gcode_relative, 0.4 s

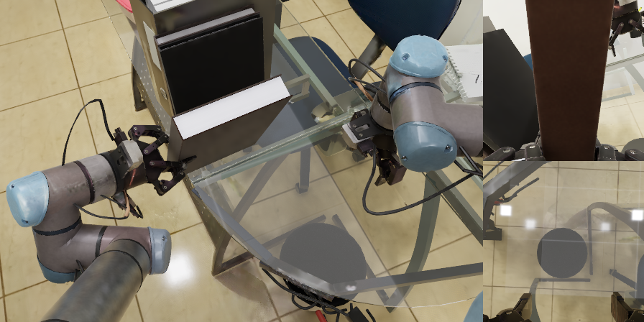R 523 -412 109, -1 1 -100, 100 3 -1, 87. L 674 -68 162, 28 -86 -42, -92 -12 -36, 48. Camera 204 -3 871, 48 -19 -86, -38 -92 -1

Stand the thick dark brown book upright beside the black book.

T1 G91 G1 X0.0 Y0.0 Z0.0 A0.0 B0.0 C0.0 S87.4
T2 G91 G1 X22.7 Y2.0 Z1.4 A-0.3 B4.7 C-0.1 S7.9
